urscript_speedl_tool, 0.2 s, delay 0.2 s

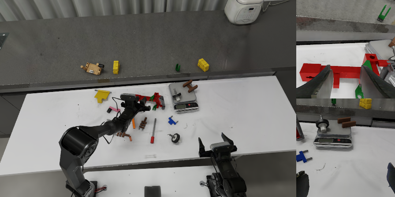R 277 806 288, -12 33 93, 98 -8 15, 99. L -49 817 511, 39 37 85, 92 -26 -31, 34. Camera 933, -1 85 53, 100 2 0

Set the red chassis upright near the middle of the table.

speedl(in_tool([0.000, 0.000, 0.000, 0.00, 0.00, 0.00]), a=5) # right
rq_move(0) # right
speedl(in_tool([-0.034, -0.015, 0.031, 0.05, -0.05, 0.00]), a=5) # left
rq_move(167) # left
